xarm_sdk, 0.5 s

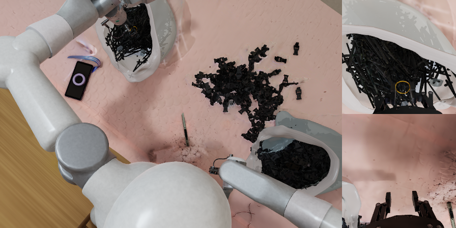R 221 -90 74, 0 0 -100, -51 86 0, 39. L 410 516 137, 24 -6 -97, -25 -97 -1, 26. Camera 110 56 1194, 14 12 -98, 66 -75 0
right.set_servo_cartesian([220.9, -89.6, 74.5, 179.9, -0.2, -149.4])
right.set_gripper_position(472)
left.set_servo_cartesian([409.8, 516.2, 136.9, -179.6, -14.5, -14.4])
left.set_gripper_position(316)

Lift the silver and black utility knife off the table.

right.set_servo_cartesian([220.8, -89.7, 74.6, 180.0, -0.2, -149.4])
right.set_gripper_position(479)
left.set_servo_cartesian([412.1, 524.0, 130.3, -179.4, -15.0, -14.3])
left.set_gripper_position(524)
